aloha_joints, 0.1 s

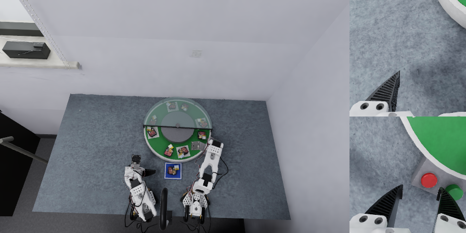R joints 13 1 4 87 17, 191 -178 80, 0 -1 -100, 100 -9 0, 48. L joints -33 -104 89 67 -116, 126 173 40, 56 28 -78, 9 -96 -28, 113. Camera -82 -7 974, 46 0 -89, 4 -100 2
[-0.583, -1.821, 1.558, 1.163, -2.022, 1.00, 0.231, 0.017, 0.065, 1.510, 0.294, 0.43]

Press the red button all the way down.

[-0.583, -1.821, 1.558, 1.163, -2.022, 1.00, 0.229, 0.002, 0.090, 1.503, 0.292, 0.44]
